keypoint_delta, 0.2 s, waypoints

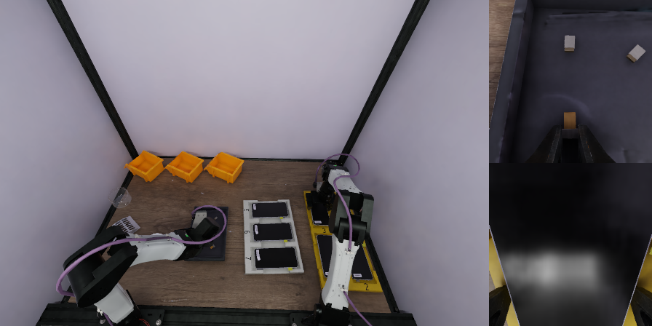R 355 842 513, 0 100 -3, 100 0 -4, 87. L -166 839 392, -5 77 63, 100 1 7, 11. Camera 859, 1 73 69, 100 -1 0

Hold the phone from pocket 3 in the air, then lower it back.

R501499503495500503504499502 L500500500496500500505500500
